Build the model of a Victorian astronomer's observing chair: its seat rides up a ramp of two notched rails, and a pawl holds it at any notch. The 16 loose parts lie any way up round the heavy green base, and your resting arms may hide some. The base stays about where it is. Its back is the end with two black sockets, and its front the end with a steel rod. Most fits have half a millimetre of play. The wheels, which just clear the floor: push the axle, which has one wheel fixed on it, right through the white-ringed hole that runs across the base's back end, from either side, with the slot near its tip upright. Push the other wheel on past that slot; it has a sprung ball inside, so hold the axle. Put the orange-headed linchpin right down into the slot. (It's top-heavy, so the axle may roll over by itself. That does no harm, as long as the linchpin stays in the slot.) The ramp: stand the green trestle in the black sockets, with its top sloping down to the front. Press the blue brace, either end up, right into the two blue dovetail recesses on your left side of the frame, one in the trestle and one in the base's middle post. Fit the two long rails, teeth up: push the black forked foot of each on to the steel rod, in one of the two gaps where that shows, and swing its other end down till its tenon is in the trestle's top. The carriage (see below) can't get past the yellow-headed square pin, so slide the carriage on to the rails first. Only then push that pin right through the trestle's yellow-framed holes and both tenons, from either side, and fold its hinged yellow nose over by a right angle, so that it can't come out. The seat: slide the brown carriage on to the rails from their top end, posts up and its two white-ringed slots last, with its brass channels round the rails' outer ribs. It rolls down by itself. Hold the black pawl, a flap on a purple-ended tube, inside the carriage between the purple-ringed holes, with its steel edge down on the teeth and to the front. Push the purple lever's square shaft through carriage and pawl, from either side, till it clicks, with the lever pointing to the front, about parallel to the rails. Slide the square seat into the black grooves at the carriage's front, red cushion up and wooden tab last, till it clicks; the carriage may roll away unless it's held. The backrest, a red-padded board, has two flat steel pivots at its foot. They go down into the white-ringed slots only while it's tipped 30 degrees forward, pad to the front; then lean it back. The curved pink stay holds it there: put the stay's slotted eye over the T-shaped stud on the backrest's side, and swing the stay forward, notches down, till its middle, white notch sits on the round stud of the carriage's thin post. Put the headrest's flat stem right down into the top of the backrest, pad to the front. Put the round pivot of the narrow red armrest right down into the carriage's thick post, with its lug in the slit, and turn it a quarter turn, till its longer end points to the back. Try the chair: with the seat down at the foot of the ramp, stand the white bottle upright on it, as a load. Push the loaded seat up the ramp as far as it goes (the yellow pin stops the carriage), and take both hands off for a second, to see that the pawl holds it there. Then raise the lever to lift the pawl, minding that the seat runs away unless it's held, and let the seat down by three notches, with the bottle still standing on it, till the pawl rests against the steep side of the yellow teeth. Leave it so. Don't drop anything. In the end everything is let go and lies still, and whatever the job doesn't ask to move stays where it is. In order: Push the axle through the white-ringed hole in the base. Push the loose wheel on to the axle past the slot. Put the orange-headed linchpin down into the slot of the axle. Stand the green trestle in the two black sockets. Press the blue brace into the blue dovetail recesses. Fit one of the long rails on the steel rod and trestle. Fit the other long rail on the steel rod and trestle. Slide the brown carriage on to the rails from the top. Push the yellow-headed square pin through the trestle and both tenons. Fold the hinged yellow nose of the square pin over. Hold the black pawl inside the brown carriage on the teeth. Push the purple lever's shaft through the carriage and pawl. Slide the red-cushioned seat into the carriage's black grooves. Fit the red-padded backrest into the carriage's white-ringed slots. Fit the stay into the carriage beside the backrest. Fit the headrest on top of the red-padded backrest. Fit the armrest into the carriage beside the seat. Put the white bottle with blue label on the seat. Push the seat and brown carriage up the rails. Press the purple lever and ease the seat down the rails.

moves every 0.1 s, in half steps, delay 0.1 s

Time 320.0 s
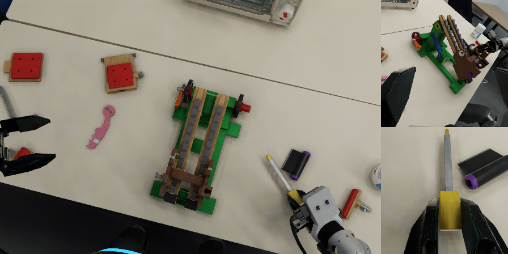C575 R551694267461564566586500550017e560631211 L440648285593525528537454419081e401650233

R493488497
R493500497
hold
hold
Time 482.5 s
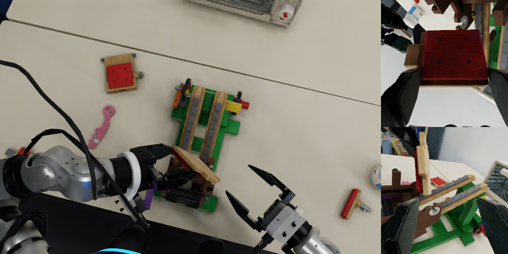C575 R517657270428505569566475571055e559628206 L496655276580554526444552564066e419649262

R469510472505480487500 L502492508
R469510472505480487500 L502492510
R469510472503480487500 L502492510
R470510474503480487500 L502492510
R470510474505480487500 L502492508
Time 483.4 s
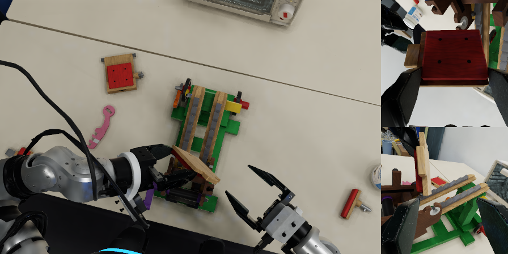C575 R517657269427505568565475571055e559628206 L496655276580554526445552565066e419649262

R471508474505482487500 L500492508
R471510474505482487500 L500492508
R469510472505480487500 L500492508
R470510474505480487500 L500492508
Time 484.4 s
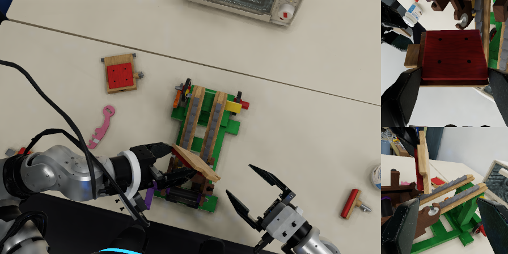C575 R517657270428504569566476571055e559628206 L496655277580553527444553564066e419649262

R471510472505480487500
R471510472505480487500
R471508474505480487500
R471510474505480487500
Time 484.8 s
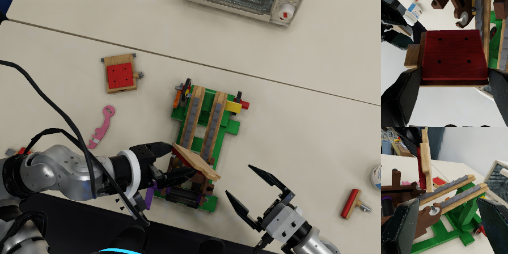C575 R517657269427505568566475571055e559628207 L496654277581553527444553564066e419649262

R449514475507476484477
R431518477508474482477
R421518475510470479488
R433516474510472479500
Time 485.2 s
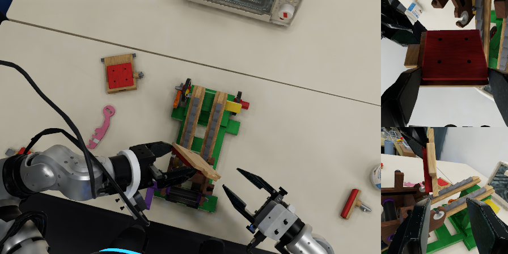C575 R511658270425506566563474574033e559630208 L496654277581553527444553564066e419649262

R445514482508476482500
R454512486509480484500
R458508487509482486500
R460506486509482486500
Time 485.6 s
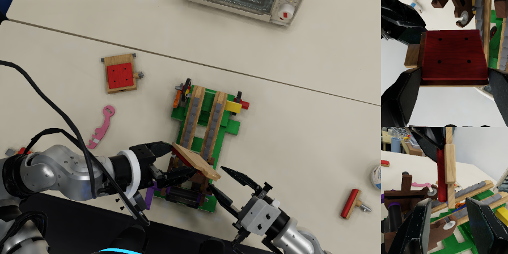C575 R507659271423508564560473575032e560632210 L496654277581553527444553564066e419649262

R462506486511482487500
R464506488511484487500
R464504488511484487500
R468504485511484485500
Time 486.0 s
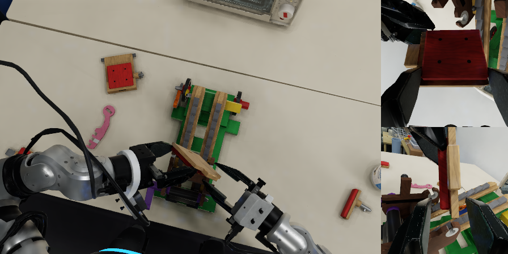C575 R504660273423508563560474576032e560634212 L496654277581553527444553564066e419649262

R471502482511484487500
R477500479513484487500
R477500479513484487500
R477500479513484487500
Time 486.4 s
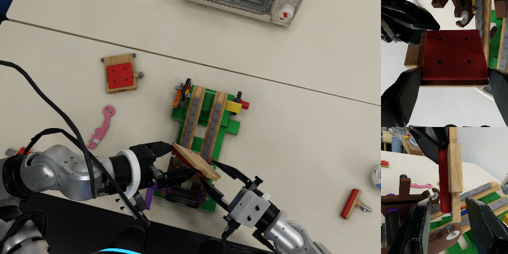C575 R504660273423509563560475576032e560634212 L496654277581553527444553564066e419649262

R477500479513484487500
R477500479513484487500
R476500477513484487500
R476500477513484487500
R479500478511484487500
R482502482511486487500
R483502481511486487500
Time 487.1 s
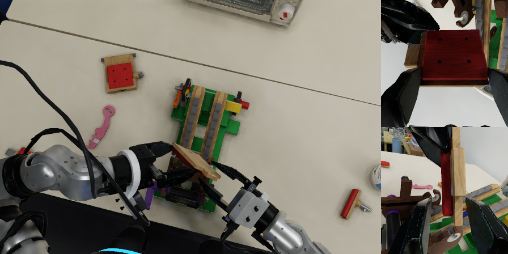C575 R503660273422508563559474576032e560634212 L496654277581553527444553564066e419649262

R483504481511486487500
R483502481510488490500
R483502481510488490500
R483502481510488490500
R483504481511486487500
R483504481511486487500
R486504485510488490500
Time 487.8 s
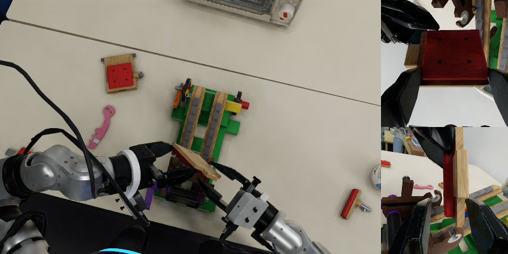C575 R502660273422508562558472577032e560634212 L496654277581553527444553564066e419649262

R486502485508490490500
R489502486508490490500
R489502486508490490500
R489504486508490490500
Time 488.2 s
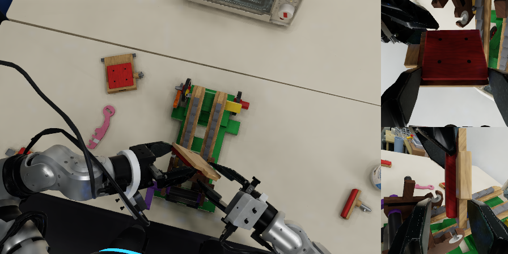C575 R502660272422508562557472577032e560634212 L496654277581553527444553564066e419649262

R489504486508490490500
R489504486508490490500
R489504486508490490500
R493502489510492492500
R498500492510494492500
R499498496509496494500
R497502495507496494500
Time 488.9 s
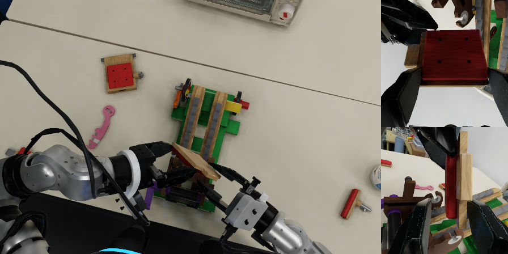C575 R503659272421508561557470577032e560634212 L496654277581553527444553564066e419649262

R494504493507496494500
R494504491505494493500
R494504491505494493500
R494504491505494493500
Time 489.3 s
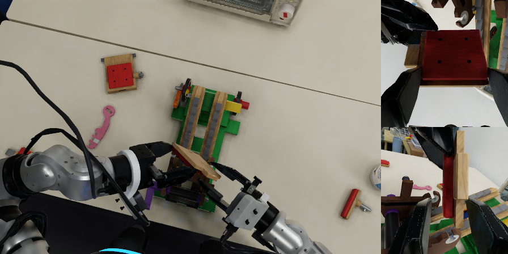C575 R503659273422507562557469576032e560634212 L496654277581553527444553564066e419649262

R494504491505494493500
R492504492505494493500
R492504492505494493500
R494504491505494493500
R492502492507494494500
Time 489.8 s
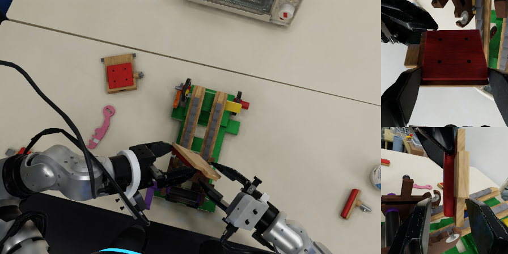C575 R503659273422508562557469576032e560634212 L496654277581553527444553564066e419649262

R492502492507494494500
R492502492505494495500
R494502491505494493500
R494504491505494493500
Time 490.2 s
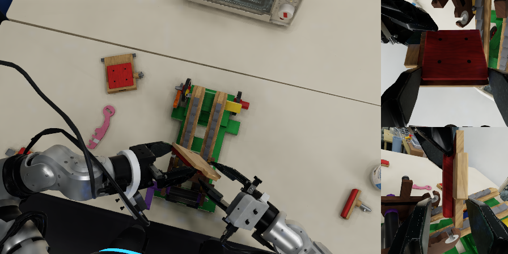C575 R503659273422507562558469576032e560634212 L496654277581553527444553564066e419649262

R492504490505492493500
R492504490505492493500
R492504490505492495500
R492504492505494495500
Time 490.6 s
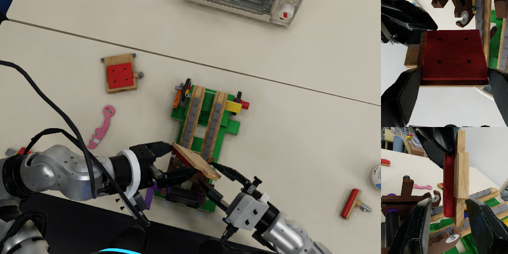C575 R503659272422508562557469576032e560634212 L496654277581553527444553564066e419649262

R492502492505494495500
R492504492505494493500
R492504492505494493500
R492504492505494493500
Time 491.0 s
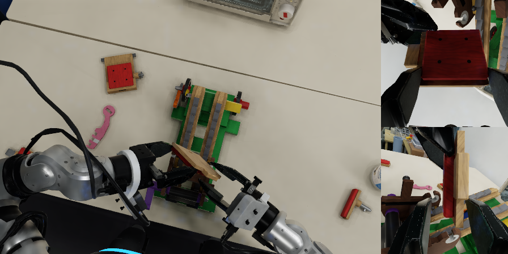C575 R503659273422508562557469576032e560634212 L496654277581553527444553564066e419649262

R492502492505494495500
R492502492505494495500
R494502493503496495467
R497500495503496497467
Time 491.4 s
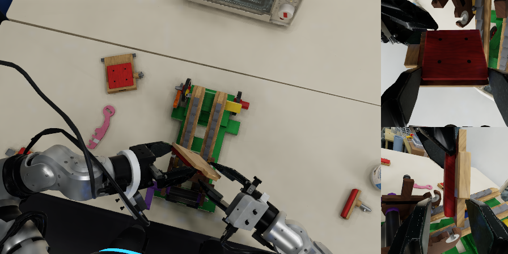C575 R503659273422508562557468576018e560634212 L496654277581553527444553564066e419649262

R494500493503496497483
R494502491503494497486
R494502491503494497486
R494502493503494497486
R494502493503494497490
R494502493503494495490
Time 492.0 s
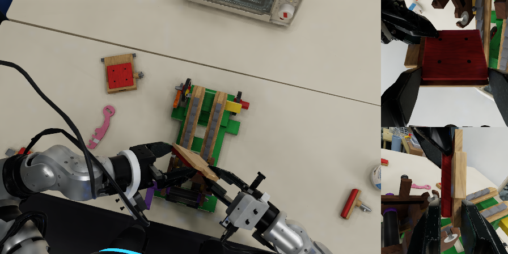C575 R503659273422507562558468575014e560634212 L496654277581553527444553564066e419649262

R494502491503494495490
R494502491503494495490
R494502491503494495490
R494502491501494496490
R494502491503494495490
R494502493502496498490
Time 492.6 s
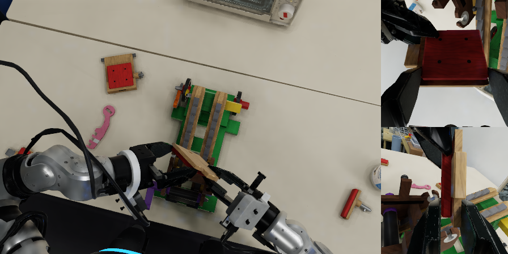C575 R503659273422508562557468575014e560634212 L496654277581552527445553564066e419649262

R494502493
R494502493
R492502494502494498490
R492502494502496498490
R494502493
R494502493
R492502494502494498490
R494502493502494498490
R494502493502494498490
R494502493502496498490
R492502494
R492502494
R494502493
R494502493502494498490 L500500500500500500514
R494502491502494498490 L500500500500500500514
R494502493 L489494496500500500511
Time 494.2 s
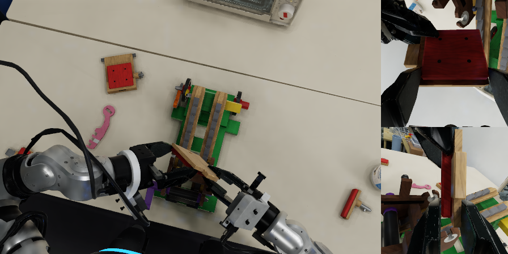C575 R503659273422508562557468576014e560634212 L496654277580553527444552564077e418648262

R494502493 L482486494
R495502495 L462472484
R495502495 L447464475
R495502497 L462474476
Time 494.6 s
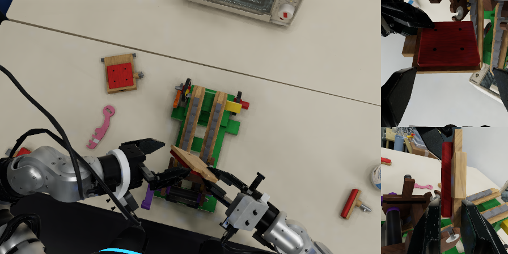C575 R503659272421508561556468576014e560634212 L489651277579553530442552562078e415646259

R497502497 L489486478498508498500
R497500497 L503496487498506498500
R497500497 L500500492
R497500497 L501502494
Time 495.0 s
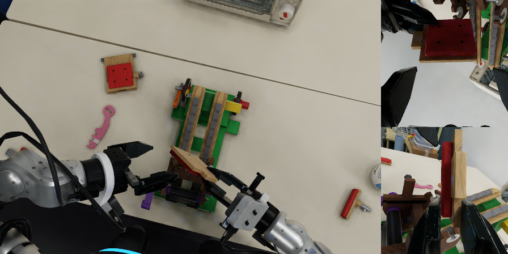C575 R503659272421508561556468577014e560634212 L488649275580552528443553564078e411643256

R497500497 L501502494
R497500497 L501502494
L501502496
L501502496
